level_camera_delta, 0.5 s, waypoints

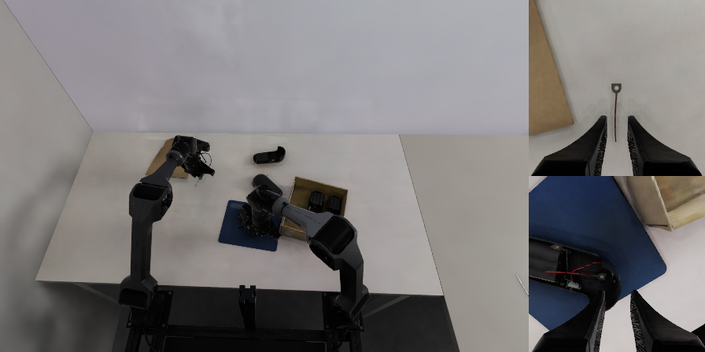R 12 975 407, 2 100 -2, 70 -2 -71, 23. L -243 1013 657, 4 100 9, 93 0 -36, 19. Camera 1053, 2 84 54, 100 -2 0

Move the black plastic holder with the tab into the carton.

R501531502500498500488 L500498500500500500501
